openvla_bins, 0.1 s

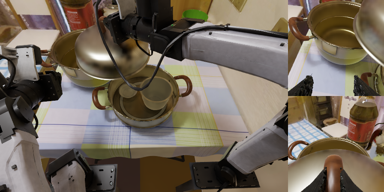R -108 -223 446, -75 -39 54, 65 -60 47, 14. L -267 -53 420, -10 -45 89, 99 -10 7, 49. Camera 558, 1 -59 -81

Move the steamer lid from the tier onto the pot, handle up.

115 120 133 127 129 130 0 128 128 128 128 128 128 135
